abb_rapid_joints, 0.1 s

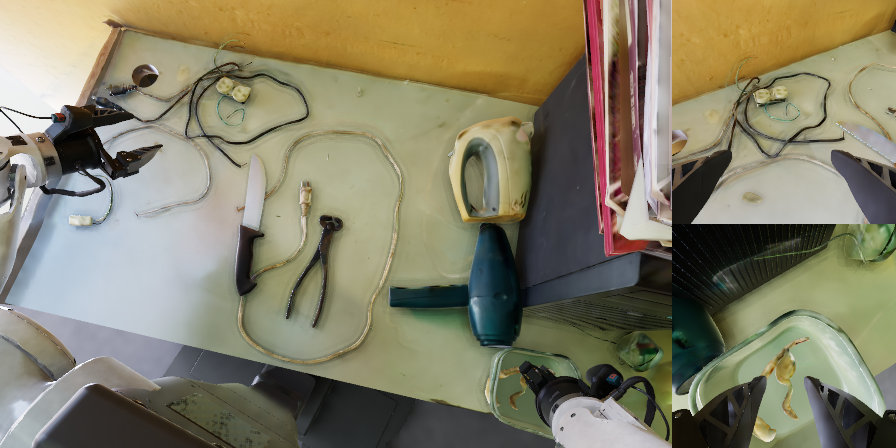R joints 64 -56 -127 -131 149 -8 -3, 250 -407 90, 29 -9 -95, -32 -95 -1, 34. L joints 122 -57 -135 -113 -16 38 -54, 352 408 132, 73 -31 -61, -38 -93 1, 82. Camera 174 -69 842, 24 11 -97, 42 -91 0
T_ROB_R: MoveAbsJ [63.5,-55.8,-126.6,-130.5,149.4,-8.2,-2.7], vmax, fine, tool0;
T_ROB_R: g_MoveTo 33.9;
T_ROB_L: MoveAbsJ [122.4,-57.0,-134.5,-113.0,-16.1,37.7,-54.3], vmax, fine, tool0;
T_ROB_L: g_MoveTo 82.4;

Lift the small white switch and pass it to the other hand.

T_ROB_R: MoveAbsJ [68.1,-60.9,-129.6,-133.4,151.4,-6.3,-0.2], vmax, fine, tool0;
T_ROB_R: g_MoveTo 35.2;
